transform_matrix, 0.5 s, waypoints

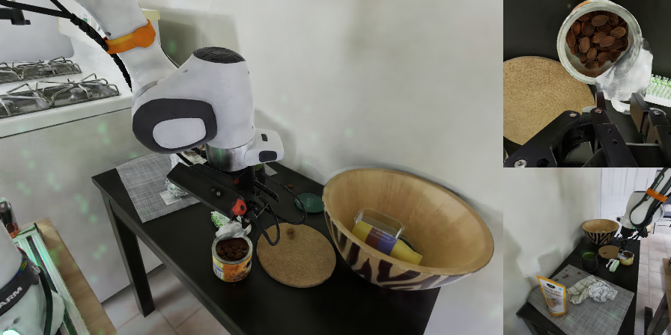R 397 -110 99, 15 2 -99, -10 99 0, 31. Camera 92 -423 513, 61 58 -54, 71 -70 5
matrix: -0.984 -0.101 0.150 0.397 -0.100 0.995 0.015 -0.110 -0.150 0.000 -0.989 0.099; gripper: 0.031

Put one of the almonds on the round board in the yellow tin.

matrix: -0.904 -0.140 0.403 0.487 -0.127 0.990 0.061 -0.155 -0.408 0.004 -0.913 0.077; gripper: 0.030
